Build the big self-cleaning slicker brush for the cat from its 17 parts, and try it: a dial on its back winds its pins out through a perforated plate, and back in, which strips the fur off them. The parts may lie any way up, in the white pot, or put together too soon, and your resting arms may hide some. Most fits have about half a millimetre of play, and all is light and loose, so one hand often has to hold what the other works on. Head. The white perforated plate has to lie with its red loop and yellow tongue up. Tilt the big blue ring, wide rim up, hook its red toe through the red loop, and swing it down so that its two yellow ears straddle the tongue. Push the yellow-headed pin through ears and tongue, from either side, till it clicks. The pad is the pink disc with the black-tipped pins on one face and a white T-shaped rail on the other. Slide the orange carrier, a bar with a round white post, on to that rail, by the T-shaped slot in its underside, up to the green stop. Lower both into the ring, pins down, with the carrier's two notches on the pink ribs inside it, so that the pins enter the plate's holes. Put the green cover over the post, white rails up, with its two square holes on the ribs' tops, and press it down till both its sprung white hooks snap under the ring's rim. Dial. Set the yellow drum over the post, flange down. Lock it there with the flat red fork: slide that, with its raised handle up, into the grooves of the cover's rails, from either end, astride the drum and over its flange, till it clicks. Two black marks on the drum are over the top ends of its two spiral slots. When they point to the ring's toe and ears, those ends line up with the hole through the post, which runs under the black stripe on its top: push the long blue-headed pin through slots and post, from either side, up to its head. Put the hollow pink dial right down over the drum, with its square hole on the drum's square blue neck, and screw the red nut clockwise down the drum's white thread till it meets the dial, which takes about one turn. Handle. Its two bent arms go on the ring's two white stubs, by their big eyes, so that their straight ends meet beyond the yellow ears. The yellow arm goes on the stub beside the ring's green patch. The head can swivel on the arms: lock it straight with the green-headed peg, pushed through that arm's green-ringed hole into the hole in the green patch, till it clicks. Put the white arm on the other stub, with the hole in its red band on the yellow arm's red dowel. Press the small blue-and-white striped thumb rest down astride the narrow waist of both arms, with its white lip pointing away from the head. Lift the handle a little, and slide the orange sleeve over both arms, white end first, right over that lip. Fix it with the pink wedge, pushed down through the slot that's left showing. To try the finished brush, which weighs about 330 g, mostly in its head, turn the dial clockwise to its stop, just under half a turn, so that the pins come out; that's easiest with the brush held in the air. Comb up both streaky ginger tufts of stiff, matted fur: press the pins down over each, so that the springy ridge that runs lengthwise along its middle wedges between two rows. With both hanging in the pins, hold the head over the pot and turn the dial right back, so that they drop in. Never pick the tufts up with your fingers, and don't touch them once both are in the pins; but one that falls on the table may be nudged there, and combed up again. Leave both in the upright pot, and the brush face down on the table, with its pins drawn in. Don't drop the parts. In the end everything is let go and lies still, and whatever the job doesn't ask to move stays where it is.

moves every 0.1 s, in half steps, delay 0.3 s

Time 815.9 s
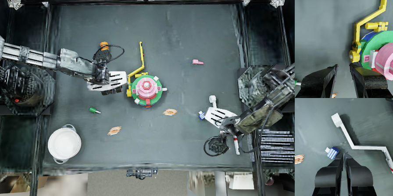C576 R568733288491596527593518469000 L475735312530595502405530488020

R521504505514460490500
R520510506515458489500
R515518510512472494500
R509524511508488496500
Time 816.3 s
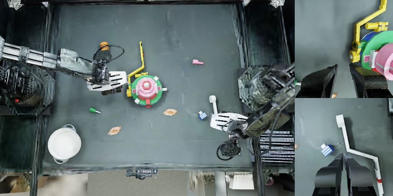C576 R571733288488594531599514495000 L475735312530595502405530488020

R506526512505498496500
R508524510
R506520512
R507520515
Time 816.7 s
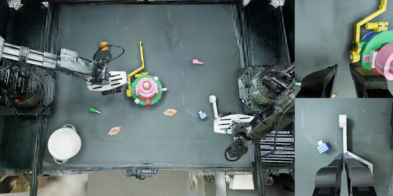C576 R572735288486593533599512508000 L475735312530595502405530488020

R505520513
R505520513
R505516513
R505510513
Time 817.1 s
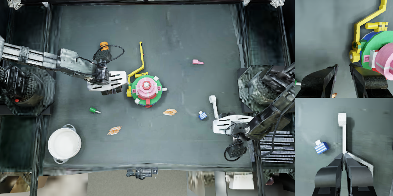C576 R573738288486593533599512509000 L475735312530595502405530488020

R505506513
R507506515
R505506513
R507506515
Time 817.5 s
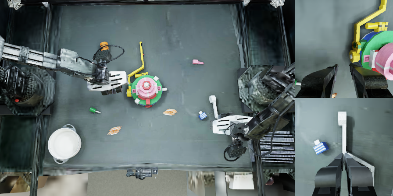C576 R573739288486593533599511510000 L475735312530595502405530488020

R505506513
R505506513
R505504513
R507506515
R507506515
R507506515
R508506513
R506506512
R505504511
R505504511
R503504509
R504504508
R505504511
R503504509
R504504508
R504504508
R504504508
R504504508
R504504508
R504504508
R504502508503502499535 L503506499501500498480
R504502508503502499535 L506514502500500500480
R505510511503500499526 L506522502502500501492
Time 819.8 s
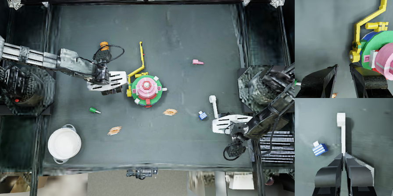C576 R573739288486593533599511509000 L475735312530595502405530488020

R505516513503500499507 L506526502
R506518516 L508528503
R504518515 L509530501
R504518515502502497500 L511532502
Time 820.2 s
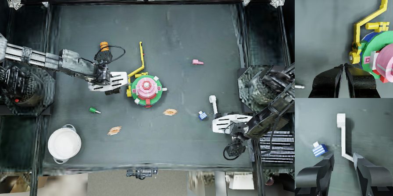C576 R573740289486593534599512509035 L476738313530595502405530489000

R503518517503502495500 L511532502
R504514515505502496500 L508520503
R503514514 L508518503
R504514512 L511518502
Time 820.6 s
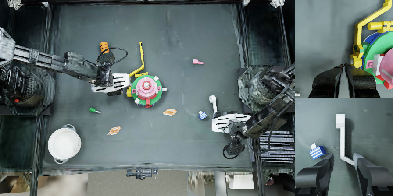C576 R573742290486593534599511509035 L478743313530595502405530490000

R502512511 L511514502
R504512512 L512510504
R504514512 L512510501
R504514515 L513508502
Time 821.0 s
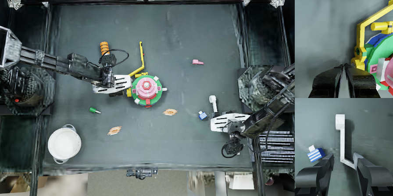C576 R572744291487593535599511510035 L478746313529596502405529490000

R505514513 L513502502
R504514512 L511500502
R504512512 L511498502
R504510512 L511498502
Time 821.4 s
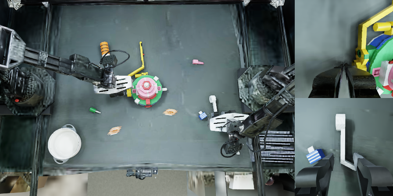C576 R572745291486593534599511510035 L479748313529596502405529490000

R505506511 L509498501
R505504511 L512496501
R505504511 L509498501
R506504509 L511496502
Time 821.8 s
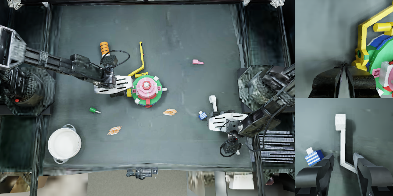C576 R572747292486593534599511510035 L479748313529596502405529490000

R506504509 L510498500
R506504509 L509498501
R506504509 L509498501
R506504509 L507498500
R506504509 L509498501
R506504509 L509496501
R506504512 L510496500
R505504511 L509496501
R506504509 L509498501
R506504512 L509498501
R506504509 L507498500
R506504509 L510496500
R506504509 L507498500
R506504509 L509498501
R506504509 L507498500
R508504510 L509498501
R506504509 L509496501
R506504509 L509498501
R506502509 L507498500
R506502509 L507498500
R506504509501502498465 L509496501
R506502509501502498465 L507498500
R504502508501502498479 L507498500
R506502509503502499493 L509498501
R506502509503502499493 L509498501
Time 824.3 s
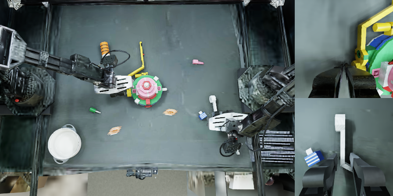C576 R572747292487593534599511510008 L479748313529596502405529490000

R506502509501502498493 L509496501
R504502508 L509498501
R504502508 L509496501
R504502508 L507498500
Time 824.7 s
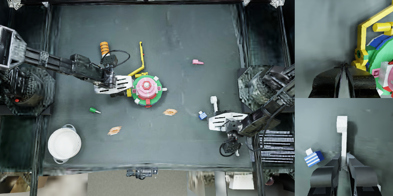C576 R572747292487593534599511509008 L479748313529596502405529490000

R506502509 L507498500
R506502509 L509496501
R504502508 L507498500
R504502508 L509498501
R504502508 L506496502
R504502508 L507496500
R505502506 L509498501
R504502508 L507498500
R504502508 L506498502
R504502508 L507496500
R504502508 L506496502
R504502508 L507498500
R504502508 L509498501
R504502508 L509498501
R504502508 L507496500
R504502508 L507496500
R504502508 L507498500
R507502507 L509498501
R505502506 L509498501
R504502508 L509498501
R504502508 L507498500
R504502508 L509496501
R505476506 L507496500
R505452506 L507498500
R502442511500514500493 L507498500
R499446512499526502493 L507498500
R494458513499536502493 L507498500
R494466515499542502493 L506498502
R495472518500546500493 L507496500
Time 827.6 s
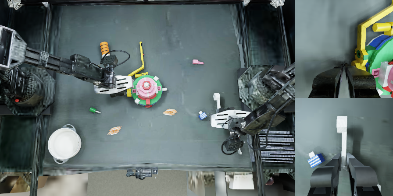C576 R573740295490593536599510503008 L479748313529596502405529490000

R494474523499548502493 L509498501
R495478528497548501493 L509496501
R496482534497548501493 L509498501
R498484542497548501493 L507496500
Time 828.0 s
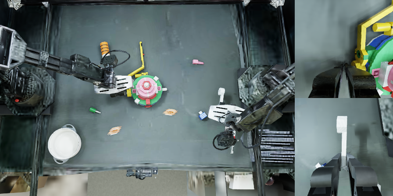C576 R573735299500592538597509477008 L479748313529596502405529490000

R496486544499548502493 L507496500
R498486545499548502493 L509496501
R498486545499548502493 L507496500
R496486544499548502493 L507496500
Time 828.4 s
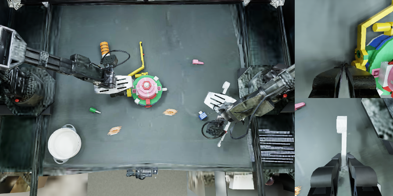C576 R574733307512592536587508451008 L479748313529596502405529490000

R494486544499548502493 L509498501
R490488542497548501493 L509496501
R490490542497548501493 L507496500
R489492544499548502493 L507498500
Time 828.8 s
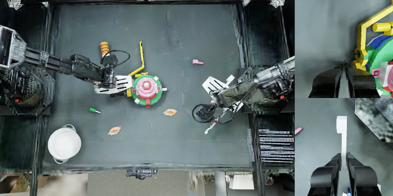C576 R574732315522592531569507428008 L479748313529596502405529490000

R488492543500548500493 L506498502
R488494543498546499493 L506498502
R488494543498546499493 L507498500
R486494541500548500493 L507496500
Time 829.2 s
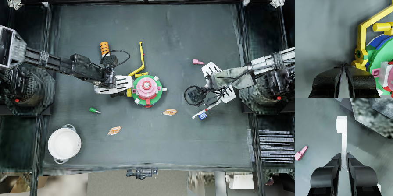C576 R574731323530593523546507411008 L479748313529596502405529490000

R484494540499548502493 L507498500
R479498537499548502493 L507498500
R476498532497546501493 L507496500
R470500530498546499493 L506498502
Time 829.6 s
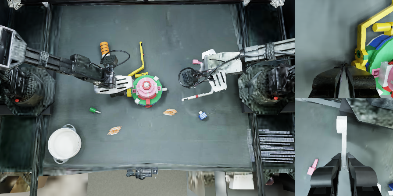C576 R572730331536592513520506402008 L479748313529596502405529490000

R465500527500548500493 L509496501
R465500527499548502494 L507498500
R463500525499546502493 L507496500
R462500527499546502494 L507498500
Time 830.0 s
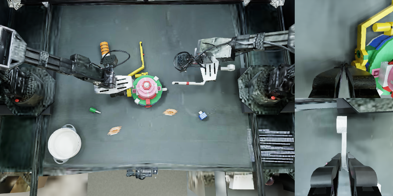C576 R569731337539592501491505401008 L479748313529596502405529490000

R463500525499546502494 L507496500
R459502520499548502494 L507498500
R456504514499546502494 L507496500
R452506506498546503494 L507498500
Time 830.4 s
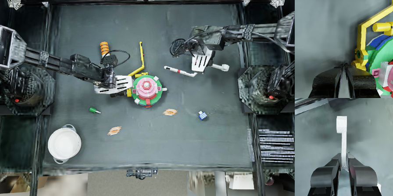C576 R564731341538592490463504407008 L479748313529596502405529490000

R448508501499546504494 L507496500
R448510498498546503494 L509498501
R445510496499546504494 L507498500
R445510496499548504494 L507496500
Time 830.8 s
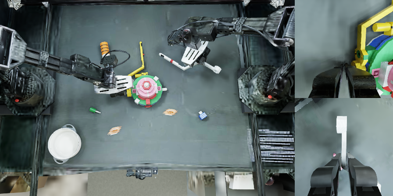C576 R558733342534592478439504421008 L479748313529596502405529490000

R445508496499546504494 L509496501
R444510493499546504494 L506496502
R441510491499546504494 L507496500
R438510484499546504494 L509496501
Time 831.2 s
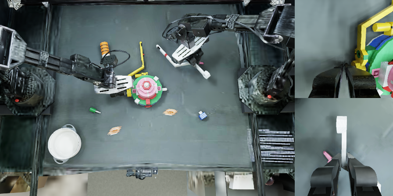C576 R550736340526591469419504442008 L479748313529596502405529490000

R439510482499546504494 L507498500
R454504485501530506494 L506498502
R460504487501522506494 L507498500
R459506486502518504494 L507496500
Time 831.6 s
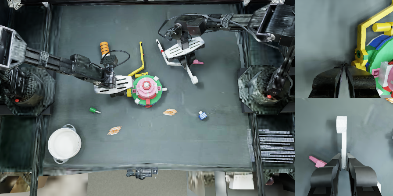C576 R542739338516591462405504468008 L479748313529596502405529490000

R461506483501518503494 L507496500
R463504487499516504494 L507496500
R469500488499512504494 L509498501
R472502495502508504494 L507498500
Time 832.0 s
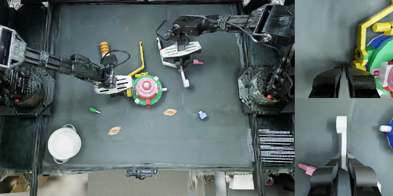C576 R537742336511591461402503481008 L479748313529596502405529490000

R473502496 L507496500
R473504496 L506498502
R473502496 L509496501
R476500496501502503494 L507496500
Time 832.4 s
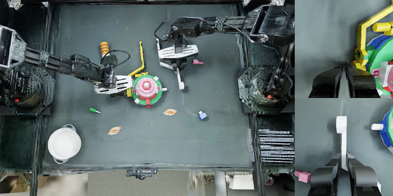C576 R535743335508591460401503486008 L479748313529596502405529490000

R482496497 L509498501
R485492497 L507498500
R485492497 L509496501
R487492498 L507498500
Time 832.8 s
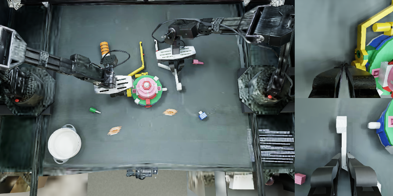C576 R533745335508591460401503487008 L479748313529596502405529490000

R488492499 L507498500
R488490496 L507496500
R488490496 L507496500
R488490496 L507496500
R487492498 L507496500
R488490496 L507498500
R487490498 L509498501
R487490498 L507496500
R488492499 L507498500
R489492498 L507496500
R487492498 L506496502
R488492499 L509498501
R488490496 L507498500
R488490496 L509498501
R489492498 L509496501
R489492498 L507498500
R488490496 L509498501
R488490496 L509496501
R489492498 L507496500
R489492498 L506498502
R488490496 L507496500
R482496497501500506494 L510496500499498497500
R474496499503500507494 L513496502501498496500
R474498499504500508494 L514496500500498493500
R474498499504500508494 L517494500500498493500
R476500496503500507494 L512496501
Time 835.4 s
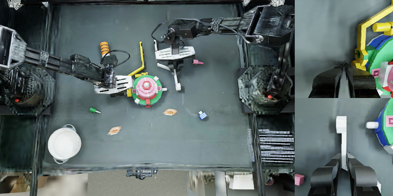C576 R531745335507592460401502488007 L479748313529596502405530490000

R476500496503500507494 L506498499
R476500496 L507496500
R476498496 L506498499
R479496495 L507498500
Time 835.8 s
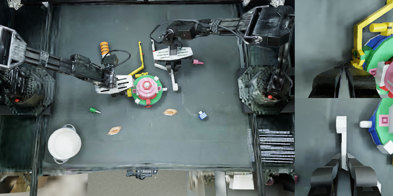C576 R529746334504592462401499488007 L480748313531595503406531489000

R479494495 L507496500
R478494497 L506498502
R478494497 L507498500
R483494496 L507498500
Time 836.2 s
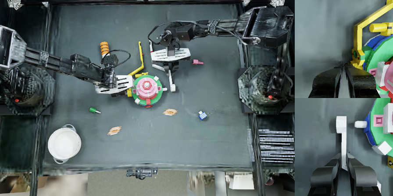C576 R526746334503593462401499488007 L480748313531595503406531489000

R483494496 L506498499
R482494497 L508496498
R484494499 L507498500
R488494496 L507498500
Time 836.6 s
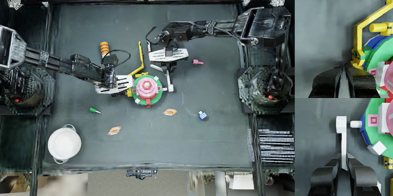C576 R524746334503593462401498488007 L480748313531595503406531489000

R489494498 L508496498
R492494497 L508498498
R491494499 L508498498
R492494497 L506498499
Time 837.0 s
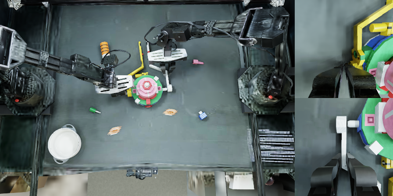C576 R523746334503593462401498488007 L480748313531595503406531489000

R491492499 L508496498
R491494499 L507498500
R491492499 L507496500
R494494498 L507498500
R494494498 L506498499
R491494499 L507496500
R491494499 L508496498
R494494498 L508498498
R491492499 L507498500
R492492497 L506498499
R491492499 L506498499
R494494498 L508496498
R494494498 L507496500
R491494499 L507498500
R494492498 L506498499
R492492497 L507496500
R491492499 L507498500
R491492499 L506498499
R492492497 L507498500
R492494497 L504498501
R492492497 L507498500
R493492495 L507498500
R492494497 L509498501499498497500
R493494495 L513496499499498494500
R492492497 L516494501500500493500
R492492497 L516494501500498493500
R489492495502498501494 L513494502499498494500
R485494497 L508498503
R483494496 L507498500
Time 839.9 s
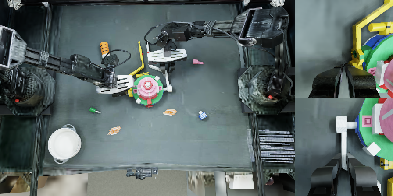C576 R523746333503593462401499488008 L482747313534594503406534490000

R482492495 L507498500
R481494496 L507498500
R481494496 L507496500
R481492496499498502494 L504498501
